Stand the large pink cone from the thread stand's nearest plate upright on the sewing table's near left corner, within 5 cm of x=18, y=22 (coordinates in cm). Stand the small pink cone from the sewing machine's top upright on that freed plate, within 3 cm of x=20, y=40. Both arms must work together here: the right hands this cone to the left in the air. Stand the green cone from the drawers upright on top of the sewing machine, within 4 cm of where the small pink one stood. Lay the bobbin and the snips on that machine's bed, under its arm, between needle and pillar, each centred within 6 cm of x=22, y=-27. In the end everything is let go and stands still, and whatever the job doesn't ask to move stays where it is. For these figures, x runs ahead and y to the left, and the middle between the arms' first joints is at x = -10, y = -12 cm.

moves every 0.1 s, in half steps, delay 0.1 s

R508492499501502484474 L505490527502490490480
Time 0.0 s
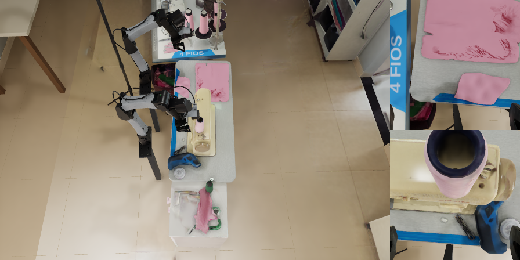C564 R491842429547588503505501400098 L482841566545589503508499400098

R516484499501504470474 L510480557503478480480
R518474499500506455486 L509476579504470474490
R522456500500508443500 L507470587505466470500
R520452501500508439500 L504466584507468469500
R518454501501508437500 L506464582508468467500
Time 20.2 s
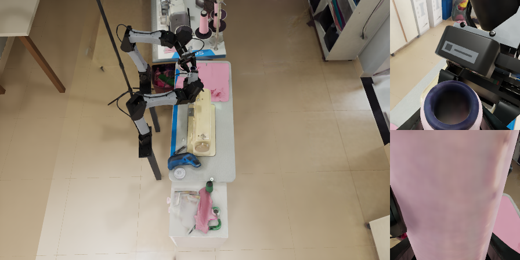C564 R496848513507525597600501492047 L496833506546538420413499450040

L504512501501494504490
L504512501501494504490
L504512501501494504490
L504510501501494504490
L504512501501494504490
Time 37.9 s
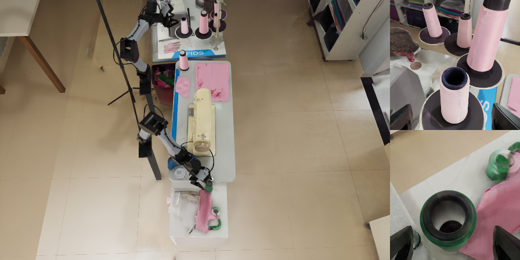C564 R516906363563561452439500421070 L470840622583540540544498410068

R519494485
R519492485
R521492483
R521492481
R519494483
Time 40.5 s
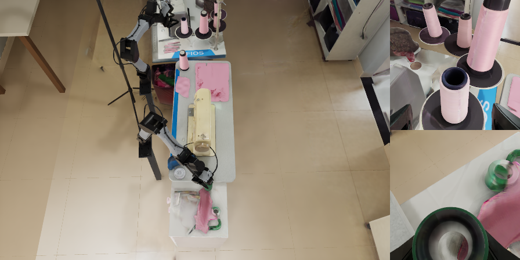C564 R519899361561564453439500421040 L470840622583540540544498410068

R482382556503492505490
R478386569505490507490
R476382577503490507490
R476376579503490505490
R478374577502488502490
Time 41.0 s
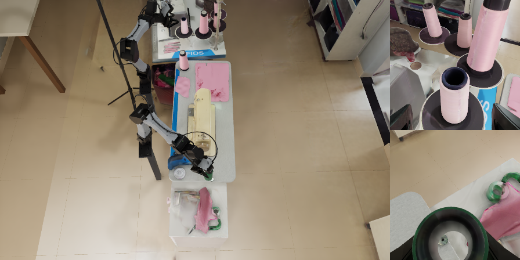C564 R518874370564563456443500418040 L470840622583540540544498410068

R477374575502488502490
R479386575500488502490
R480396580500486500490
R478418581500484500490
R474432579500482500490
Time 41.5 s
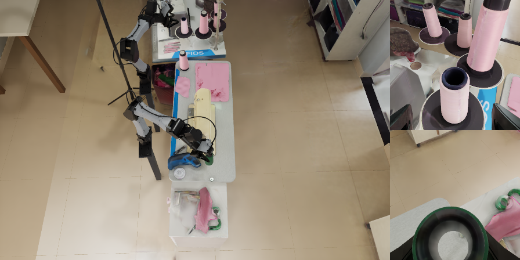C564 R518850384569561462451500413040 L470840622583540540544498410068

R472444578500482500490
R474448581500480500490
R475450585500480500490
R475450587500478498490
R472452589498478498490
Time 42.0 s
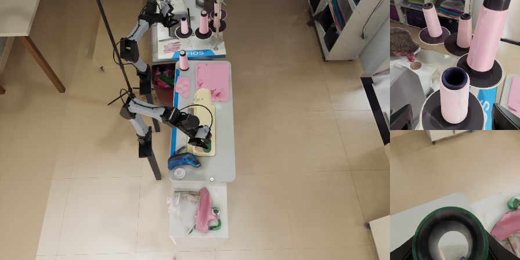C564 R516841398573562470462500408040 L470840622583540540544498410068

R473454587499478496490
R474458589499478496490
R475462587499478494490
R475472583499478494490
R476478579499478492490
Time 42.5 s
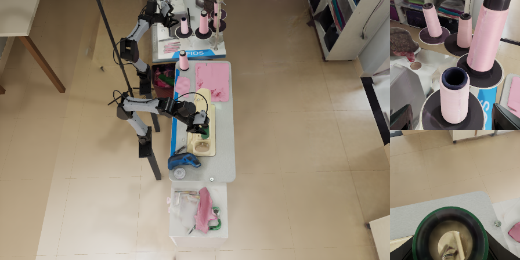C564 R513835416577561482477500403040 L470840622583540540544498410068

R480492570499482492490
R481510564499482494490
R488522547499488496490
R493522531499492496490
R497516516499496494490
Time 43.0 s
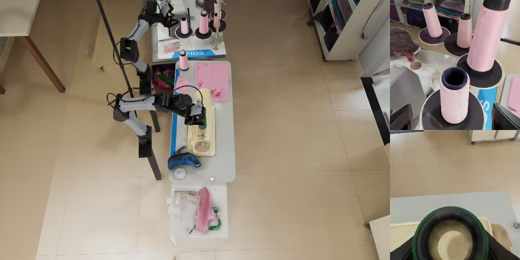C564 R510836429579560492490500401040 L470840622583540540544498410068

R497514508499498492490
R497504504500500490490
R497500504500500490490
R499498504500500490490
R499496504499500492490
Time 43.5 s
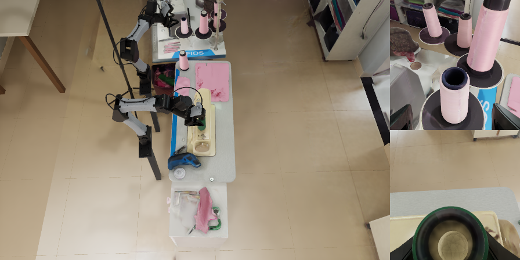C564 R510841431579561493491500400040 L470840622583540540544498410068

R499500504499498492490
R500500502499498492490
R497506504499498494490
R495506503499498494490
R495500503499498492490
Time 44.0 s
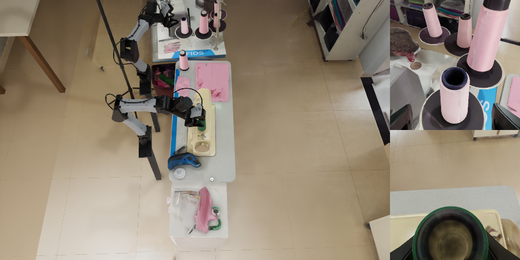C564 R510844431578562493491500400040 L470840622583540540544498410068

R495494503499498492490
R498488502499498492490
R497488504499498492531
R497490504499498492531
R497490504499498492528
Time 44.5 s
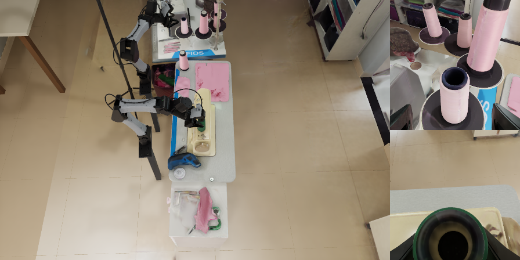C564 R510845431579561493491500400055 L470840622583540540544498410068

R498494502
hold
R502504502
R500506502
R500504502
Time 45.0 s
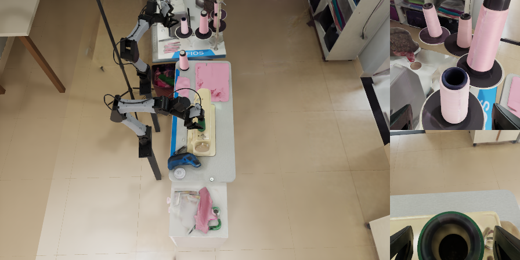C564 R510843431581558493491500400070 L470840622583540540544498410068

R500504500
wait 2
R471494505501498506500
R442486508500498510500
R428470508501494506500
R424452505500490498500
R436454493499486492476
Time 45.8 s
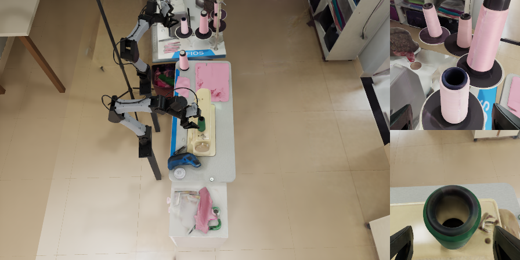C564 R503841432580560494493500400070 L470840622583540540544498410068

R446470483500482490476
R462496463499486492486
R473522455499486494500
R487540449499486496500
R497540447497486493500
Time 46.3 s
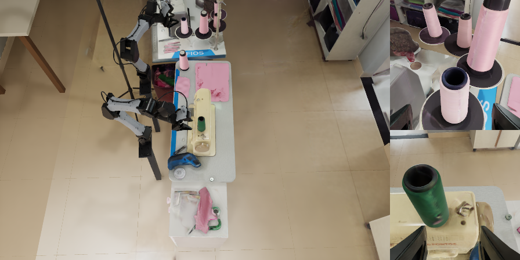C564 R494839422584555495495500400046 L470840622583540540544498410068

R505536448498486489500
R509532449496486487500
R513536449496488487500
R517538446496488489500
R519542447496488489500
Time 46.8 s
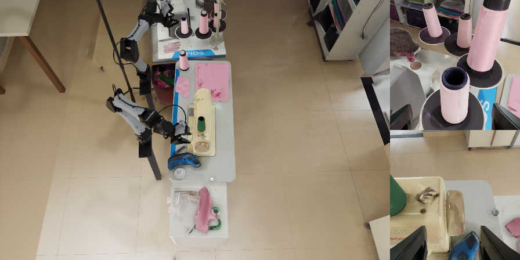C564 R492848410585553495494499400046 L470840622583540540544498410068

R522542443496490489500
R524544445496490489500
R526544446494492489500
R528546446494492487500
R528548446496492487500
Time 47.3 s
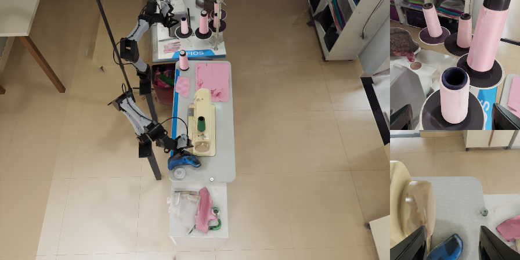C564 R495860397586551495495499400046 L470840622583540540544498410068

R530548446496494487500
R531548449496494489500
R533550451496494489500
R533550451496494489500
R533554453498494489500
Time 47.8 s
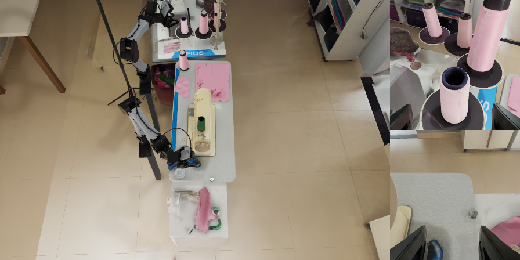C564 R500875385587549496496498400046 L470840622583540540544498410068

R534556455498496489500
R536556458498496489500
R537558462500496490500
R536554468501496492500
R533550471503498492500
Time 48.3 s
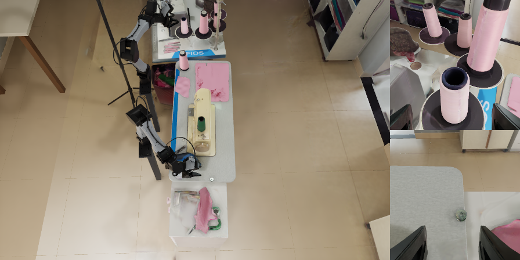C564 R506888378588547496497498400046 L470840622583540540544498410068

R526526480501498492500
R525516482503498492500
R527512484503498492500
R524512488505498495500
R524516492507498497500
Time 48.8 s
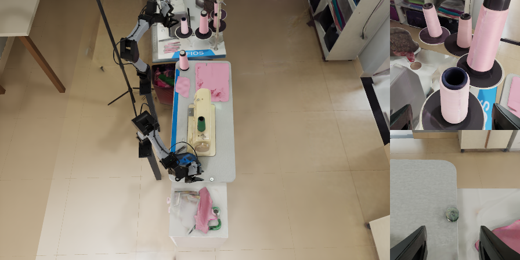C564 R509896374589546496497498400046 L470840622583540540544498410068

R523514496507498497500
R521508496505498497500
R519510497505498497500
R519510497
R519510497
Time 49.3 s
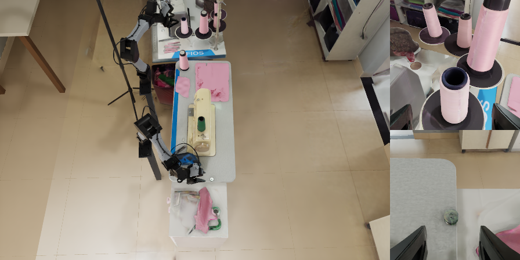C564 R512900373589545497497498400046 L470840622583540540544498410068

R518510499506500499500
R519508497
R519510497
R519514495506500501500
R513514496506500503500
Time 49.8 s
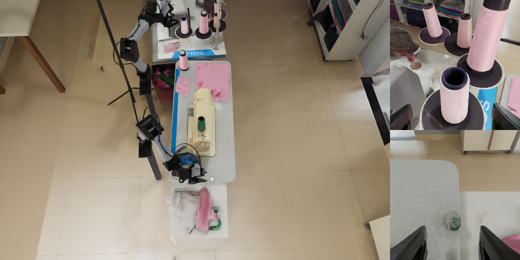C564 R514901374590544498498499400046 L470840622583540540544498410068

R511510494
R507506495
R507508495
R505510497506502503500
R505510497506502503500
